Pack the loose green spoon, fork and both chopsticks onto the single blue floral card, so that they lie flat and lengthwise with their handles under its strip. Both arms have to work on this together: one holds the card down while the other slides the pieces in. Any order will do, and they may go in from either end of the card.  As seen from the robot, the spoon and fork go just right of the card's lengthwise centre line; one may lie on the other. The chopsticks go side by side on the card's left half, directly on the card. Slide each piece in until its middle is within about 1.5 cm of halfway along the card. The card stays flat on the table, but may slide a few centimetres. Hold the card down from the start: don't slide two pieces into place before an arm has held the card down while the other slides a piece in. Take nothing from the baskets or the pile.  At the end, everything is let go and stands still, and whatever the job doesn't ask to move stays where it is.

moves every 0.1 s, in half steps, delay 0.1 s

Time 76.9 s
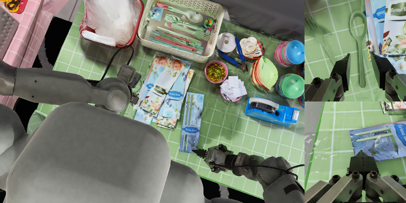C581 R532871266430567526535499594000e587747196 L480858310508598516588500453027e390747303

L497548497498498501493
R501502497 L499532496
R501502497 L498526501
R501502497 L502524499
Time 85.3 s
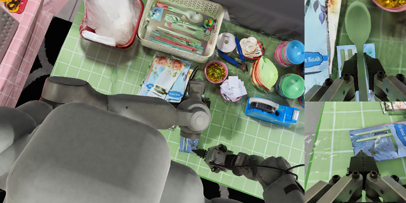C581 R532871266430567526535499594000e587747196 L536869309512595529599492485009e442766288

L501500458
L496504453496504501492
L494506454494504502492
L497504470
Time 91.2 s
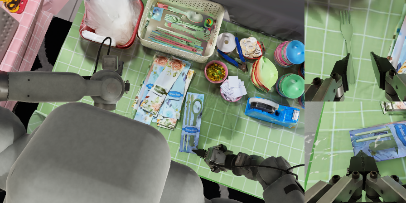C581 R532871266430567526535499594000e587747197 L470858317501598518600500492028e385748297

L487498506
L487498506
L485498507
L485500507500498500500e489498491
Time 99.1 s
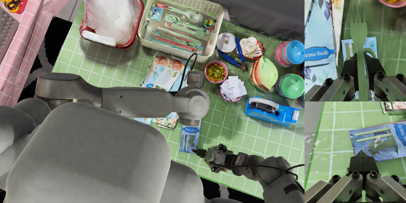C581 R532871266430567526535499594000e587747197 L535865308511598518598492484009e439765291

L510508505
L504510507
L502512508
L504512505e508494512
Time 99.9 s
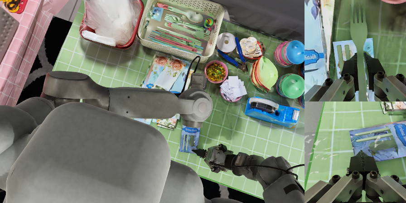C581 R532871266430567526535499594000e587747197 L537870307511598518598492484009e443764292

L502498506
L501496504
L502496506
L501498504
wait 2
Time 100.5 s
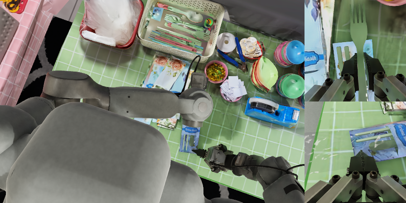C581 R532871266430567526535499594000e587747197 L537870308511598518598492484009e443764292

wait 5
L501500502504500499492
L501500502508500498492
L498502494506500498492
L497504490
L497502484
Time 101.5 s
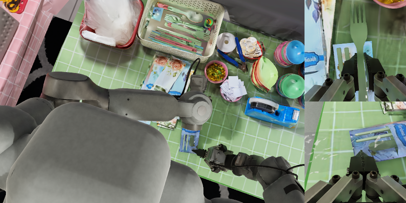C581 R532871266430567526535499594000e587747197 L537869308512597522598491484009e443765291

L495502478498502501492
L494502468
L493502466
L493502458
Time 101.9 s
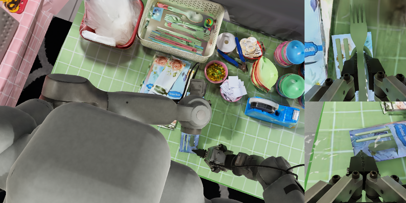C581 R532871266430567526535499594000e587747197 L537869304512597521598491484009e442765290

L493500458
L495500472e498500501
L497502478e499500503
L496500482
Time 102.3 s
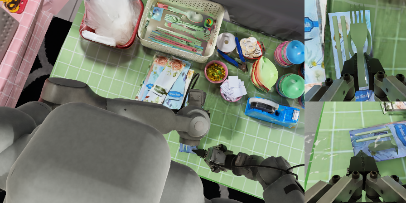C581 R532871266430567526535499594000e587747197 L536870297512597520598491484009e441766288

L496500480
L496502480
L497502484498502501492
L497502484
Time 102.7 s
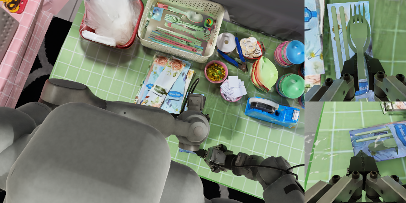C581 R532871266430567526535499594000e587747197 L536870294512597521598491484009e441767287

L495502485
L495502485498500501492
L496502489
L498500494
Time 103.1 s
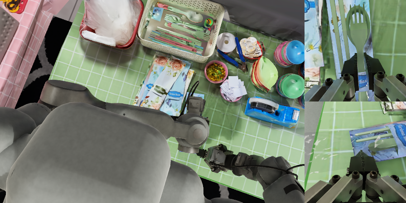C581 R532871266430567526535499594000e587747197 L535870291512597519598491483009e440767286

hold
hold
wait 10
L500500500498500501514
L500500500498500501505
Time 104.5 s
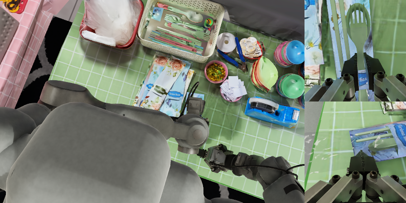C581 R532871266430567526535499594000e587747197 L535870290512598519598491483010e440767286

hold
hold
R501498497 L501494502
R501492497 L501488502
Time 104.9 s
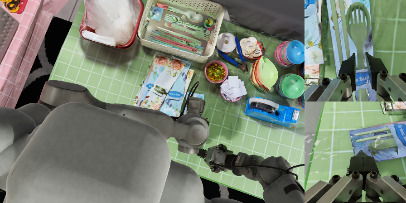C581 R532871266431567526535499594000e587747196 L535870290512598518598491483014e440767286

R506480498 L503476501
R508468499 L502466499
R525450498501500502530 L500446500499500498516
R536438495501498502530 L496432501499500498516
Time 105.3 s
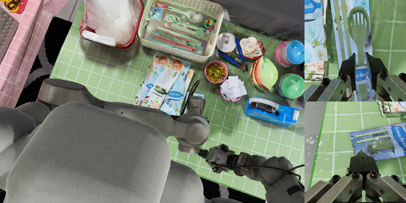C581 R533868265431568526535500594000e589744195 L534866290511598518598492483014e439767287

R551440494500498500539 L492428502501502497527
R551442496500500500522 L486432502501502497519
R530464497503500501512 L490460501499500498512
R510486497 L500484500
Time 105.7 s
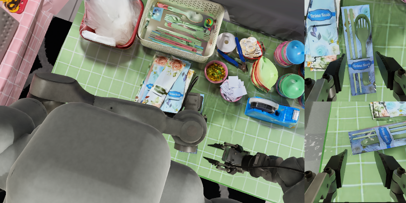C581 R543856264431567526535500594043e596735192 L531852291511598519598492483043e434766291

R495496497
R496498501
R498498501
R498496501
hold
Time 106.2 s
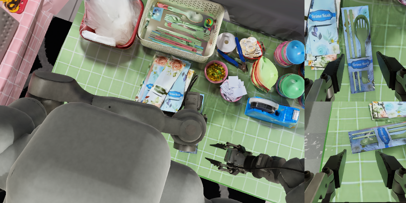C581 R543855264430567526535500594044e597734192 L531851291512598518598491483045e433765291

hold
hold
hold
hold
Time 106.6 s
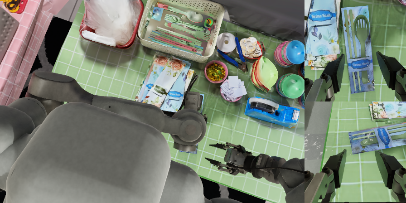C581 R543855264430567526535500594044e597734192 L531851291512598518598491483045e433765291

hold
hold
hold
hold
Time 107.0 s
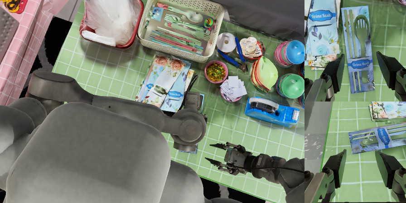C581 R543855264430567526535500594044e597733192 L531851291512598518598491483045e433765291

hold
hold
hold
hold
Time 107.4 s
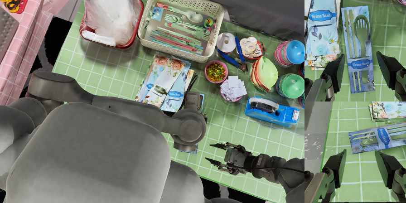C581 R543855264430567526535500594044e597733192 L531851291512598518598491483045e433765291

done
